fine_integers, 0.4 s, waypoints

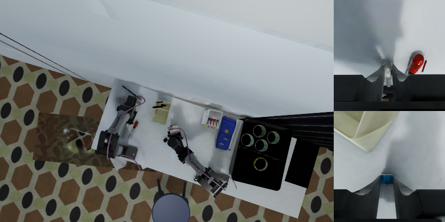R 223 21 19, 63 46 -63, 59 -81 1, 23. L 191 316 12, -13 0 -99, -11 -99 1, 13. Camera 251 63 1471, 6 2 -100, 28 -96 -1
22280,2121,1874,-24868,-8135,-11965,2276,19088,31612,1192,31260,-1773,-2022,1319

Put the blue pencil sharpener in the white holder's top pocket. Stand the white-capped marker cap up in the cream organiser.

22491,-51,9916,-25287,-7540,-12116,1804,19322,29927,6924,31552,-1623,586,832
